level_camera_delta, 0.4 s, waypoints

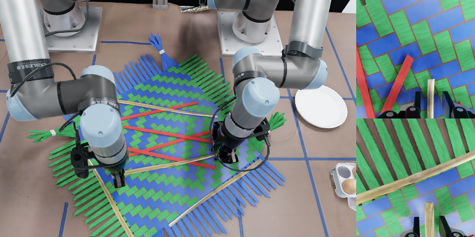R -124 781 260, 0 100 1, -25 -1 97, 27. L 166 779 328, -14 99 -4, 26 0 -96, 28. Camera 802, 5 87 50, 100 -6 0

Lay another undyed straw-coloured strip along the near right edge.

R499503500500500500501 L500504501500500500499
